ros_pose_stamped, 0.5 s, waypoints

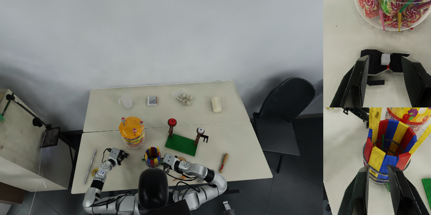R 216 -31 157, 40 75 -52, 90 -44 6, 19. L 317 221 32, 71 -41 -57, -49 -87 2, 36. Camera -106 -13 1159, 57 -3 -82, -5 -100 0
right_pose: {position: {x: 0.2160, y: -0.0311, z: 0.1572}, orientation: {x: -0.731, y: -0.475, z: -0.430, w: 0.236}}
right_gripper: {position: 0.0187}
left_pose: {position: {x: 0.3169, y: 0.2206, z: 0.0325}, orientation: {x: 0.859, y: -0.221, z: 0.445, w: 0.123}}
left_gripper: {position: 0.0362}

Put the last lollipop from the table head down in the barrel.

right_pose: {position: {x: 0.1792, y: -0.0721, z: 0.1273}, orientation: {x: -0.722, y: -0.586, z: -0.321, w: 0.179}}
right_gripper: {position: 0.0262}
left_pose: {position: {x: 0.3233, y: 0.2129, z: 0.0205}, orientation: {x: 0.860, y: -0.221, z: 0.443, w: 0.124}}
left_gripper: {position: 0.0351}
